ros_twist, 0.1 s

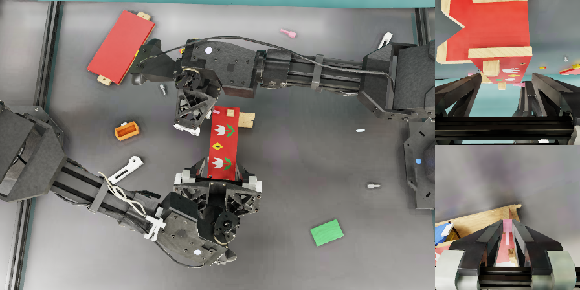R 92 58 83, 0 -1 -100, 95 -32 0, 9. L -33 24 86, 70 -3 -71, 6 100 2, 59. Camera -173 14 812, 25 2 -97, 3 -100 -1

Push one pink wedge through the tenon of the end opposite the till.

right_twist: {linear: {x: 0.003, y: 0.000, z: 0.010}, angular: {x: 0.00, y: 0.00, z: 0.00}}
right_gripper: {position: 0.000}
left_twist: {linear: {x: 0.001, y: 0.002, z: -0.004}, angular: {x: 0.00, y: 0.00, z: 0.00}}
left_gripper: {position: 0.061}
